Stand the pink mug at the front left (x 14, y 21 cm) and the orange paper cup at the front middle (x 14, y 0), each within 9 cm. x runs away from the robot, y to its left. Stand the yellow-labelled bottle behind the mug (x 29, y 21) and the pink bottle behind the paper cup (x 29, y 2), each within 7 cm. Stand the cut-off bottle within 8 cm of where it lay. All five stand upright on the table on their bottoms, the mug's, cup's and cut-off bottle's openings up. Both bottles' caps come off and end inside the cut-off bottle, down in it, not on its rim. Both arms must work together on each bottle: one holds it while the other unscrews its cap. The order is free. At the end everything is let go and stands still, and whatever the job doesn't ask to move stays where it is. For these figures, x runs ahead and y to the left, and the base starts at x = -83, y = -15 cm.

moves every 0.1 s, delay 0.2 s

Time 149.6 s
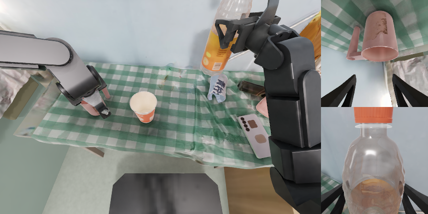C560 R542550351462511592592501538080e592592252 L436589323460578548427504432057e394509291

R471492510501494500490 L492480510499490496500
R461491510502492501490 L495477513499489495500
R474491508502495501490 L495482512500491496500
R476493508501495500490 L496481513500491496500
R471493509501494499490 L497480511498490494500
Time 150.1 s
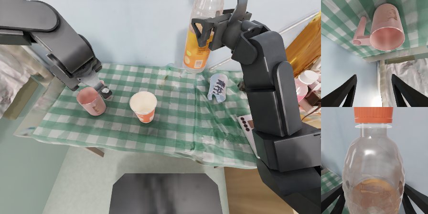C560 R527551353452510587588501548080e585592259 L435581327461583540438508422057e394499289

R462491511502492500490 L497474517500489494500
R473490509502494501490 L497479514501492495500e503479497
R476493509501495500490 L496481513501492496500e503480497
R472493509501494500490 L495479512499490496500
R462491510501492500490 L498477515499489494500
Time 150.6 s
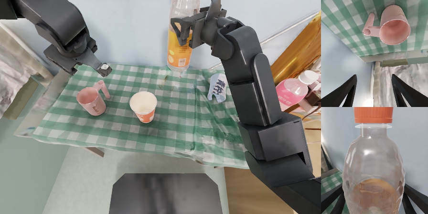C560 R515556355442510581581501558080e581594266 L438577330465589530454511412057e397497286

R473490508502494500490 L498481513500493496500
R475493508501495500490 L500481512500493496500
R471497508501494500490 L502480511498491494500
R462497508501492500490 L500474517499490494500
R474494506501495500490 L499480514500493496500
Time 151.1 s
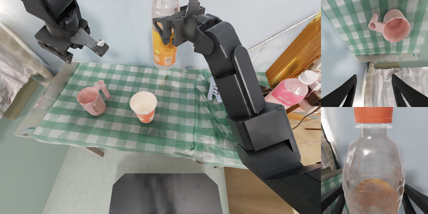C560 R501557357434510575575501566080e576593271 L437570333470593521468511406057e398492284

R477498505501496500490 L499482513500492497500
R472502504501494500490 L501481511498491495500
R464505503501493500490 L500474516500490495500
R476499504501496500490 L499480513500493496500
R478501503501496499490 L498482512500493497500
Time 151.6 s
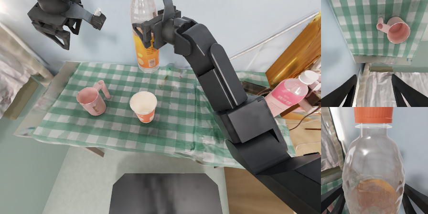C560 R486560358426510567567501574080e569591275 L438562338477596513484510402057e400487284

R474503503502495499490 L500481510498491495500
R466507502501494500490 L500475515499490495500
R475503502500495500490 L499480513500492496500
R477504503500495499490e495486516 L498482512500492497500
R474503504502495500490e495483519 L500480510498491495500
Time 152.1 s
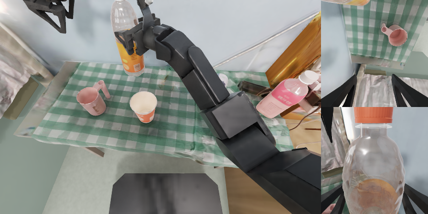C560 R470567356420510559559502581080e562589279 L438553344485599508500508400057e402483284

R468508503501494498490 L500475515499490494500
R479506504500496498490 L499480513500493496500
R476505502500495499490 L499484511500495498500
R473504503501495500490 L503486509499495496500
R468507504501495500490 L504484512500496496500
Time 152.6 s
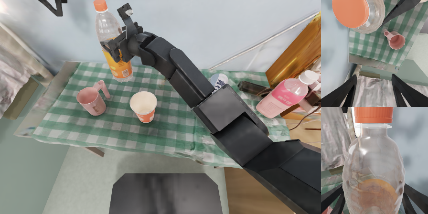C560 R458572355415510552553501585080e557586283 L438547347493600502513503401057e405480285

R476503502501496499490e491481518 L502486509500497498500
R484506505501497498490e497481517 L503492509500501499500
R489505506502497498490 L507497508500504499500
R493510509500499498490 L509500508500504498500
R491506505 L509501505500504498500
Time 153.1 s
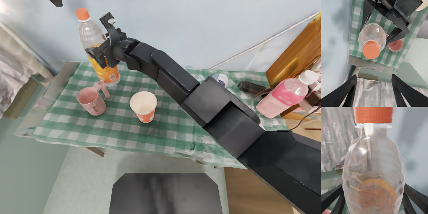C560 R446577354411509545545501589080e551581288 L439543351498600501515501401057e408480287

R492501503 L507505504499504499500e510500508
R497497504e502486511 L507506504499506501500e511500508
R501498506e506486512 L505506505500505502500
R504500506503499498490 L506507504500505500500
R509503511 L506507503499505500500
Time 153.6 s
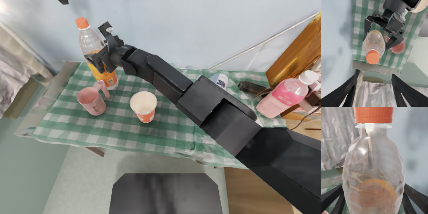C560 R440583352410509542542502591080e549579289 L443544353500600501506501400057e411480290

R510504512 L507506503500505500500
R507501509 L507504503500504500500
R507498509 L505502501e506498503
R507498509e506491508 L503501501
R507498508e506491508
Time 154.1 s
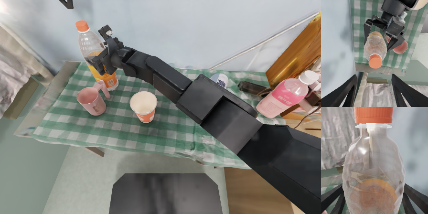C560 R441585353410508543543502590080e549578290 L445547354501600501499501400057e413482292

R508498508 L501498501
R509498510 L500498501
R509498510
R509498510 L501498501
R509498510 L501498501
R509498510
R508498509
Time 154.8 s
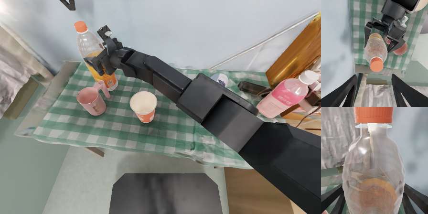C560 R441585353410508542542501591080e549577291 L445547354501600500499500400057e414482292

R504498505
R501498501
R500498500
R501498501
R500498500
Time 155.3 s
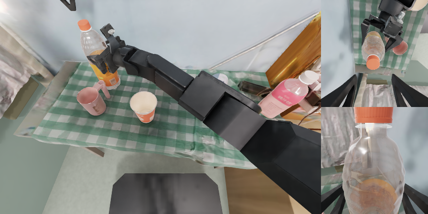C560 R442585355410509543543500590080e550576292 L445548354500600500499500400057e414483293

R500497501
R500497500
R500498500
R500498500
R500498500
R500498500
R500498500 L498505501
R500498500 L497511502
R500498500 L497521501
R500498500 L497531500
R500498500e503493505 L497534497
R500498500e504492506 L499530496
R500499498 L497520497
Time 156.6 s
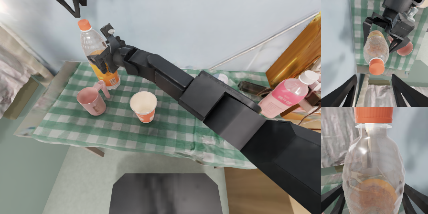C560 R443585355411509544544502590080e551576292 L445556356499600501497501400057e414487294

R499498498 L496515495
R499498498 L495510496
R499498497 L495506495
R499498498 L494505495500499500460
R499498498 L494505496500499500460
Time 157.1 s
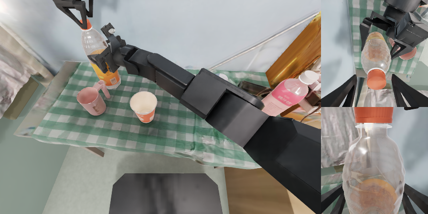C560 R443585356411509544544501590080e551574294 L446561356499600501497501400057e413491296

R499498498 L495504495499500499460
R498498496 L494504496499499499469
R498498496 L494504497499499499469
R498498497 L494504497499499499469
R498496497 L494501497499495499490
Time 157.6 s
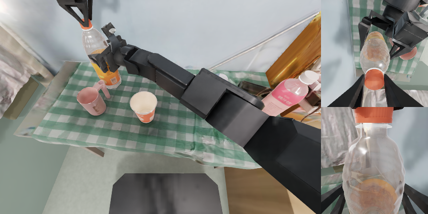C560 R443585356411509545545501589080e551574294 L446561356499600502497502400031e413491295

R498493497 L494498496499491499490
R498491497 L494495496499485499490
R498489497 L493496495499482499490
R498490497e503492505 L494496495500471499490
R498490497e503491506 L495497495500460499490
R497492497 L494498492499457500490
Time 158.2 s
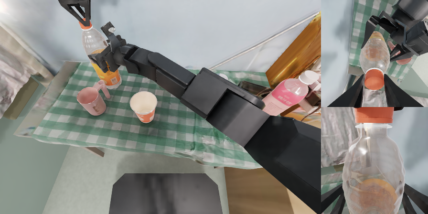C560 R443584356411511544545501590080e552574294 L446561356499600501524501403031e412489294

R496493496 L495498492499456500490e483500489
R496494496 L496500491499457499490e485503492
R497494498 L498501492500456497490
R498497498 L498501493499458499490
R498496498 L500502492498461499490
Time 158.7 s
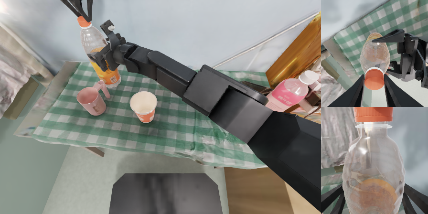C560 R443583356411510544544500590080e553572296 L445559357499600502589502455031e408487291

R499497499e501494503 L501500494499472499490
R499497501e501494504 L504499496500482500490e500505503
R501498503 L504497495499487499490e498505502
R502499503 L505495497499492498490
L504501496498496499490
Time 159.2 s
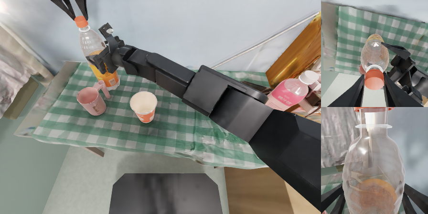C560 R442584355410510543543501590080e552571296 L443557356499600502599500514031e409487291

R501501501 L504500497
R500502501 L504497497499499499490
R501503501 L503494497
R500502501 L504495497
Re500494503 L503497498
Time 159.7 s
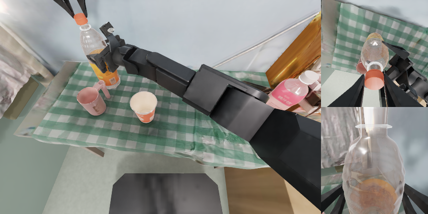C560 R443584355410509543543500590080e553570296 L443556355499600501598501519031e409487291

Re500494503 L503497498
L503497499
R502499503 L503497499
R502499502 L503498499
R501499502 L503498498
